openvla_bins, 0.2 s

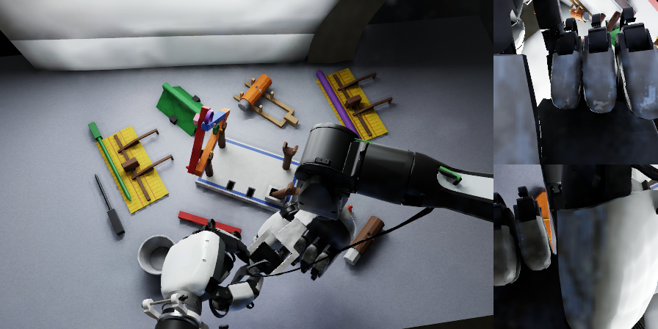R 27 150 627, -75 53 40, -59 -26 -77, 24, tips 23 98 80, 27 52 86, 23 74 8, 40 72 -2, 58 70 -13. L 11 160 634, 90 -14 41, -35 -78 51, 17, tips 35 -92 68, 36 -53 75, 15 -76 6, 30 -74 -6, 46 -72 -18. Camera 744, 0 -40 -92

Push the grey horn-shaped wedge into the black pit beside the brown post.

125 130 130 128 128 128 79 128 128 128 128 128 128 128 128 128 128 128 128 128 128 128 128 128 128 128 128 128 0 128 128 128 128 128 128 128 128 128 128 128 128 128 128 128
